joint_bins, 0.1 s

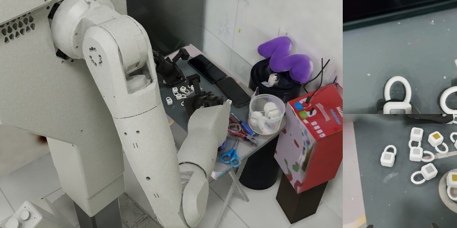R joints 8 -32 27 102 1 -18 43, 408 -59 108, 25 75 -62, 95 -32 0, 39. L joints -5 8 -14 -84 0 34 9, 546 117 15, 64 -24 -73, -35 -94 0, 19. Torso joints -291. Base. Head 0 63. Camera -492 -886 1381, 47 48 -74, 72 -70 0

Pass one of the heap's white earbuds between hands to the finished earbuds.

128 128 128 128 128 128 128 109 128 128 128 128 128 128 128 33 128 128 128 128 128 128
